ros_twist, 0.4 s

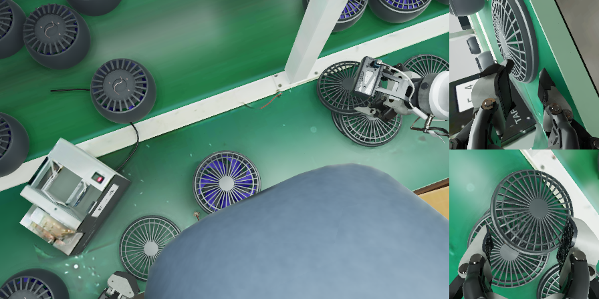R 333 -346 90, 46 39 -80, 74 -67 10, 75. L 162 233 23, 52 -71 -47, -28 38 -88, 25. Camera 182 15 1024, 15 -6 -99, -38 -93 0

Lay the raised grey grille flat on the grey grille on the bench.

right_twist: {linear: {x: -0.024, y: 0.042, z: 0.008}, angular: {x: -0.38, y: -0.43, z: -0.20}}
right_gripper: {position: 0.059}
left_twist: {linear: {x: 0.000, y: 0.000, z: 0.000}, angular: {x: 0.00, y: 0.00, z: 0.00}}
left_gripper: {position: 0.026}
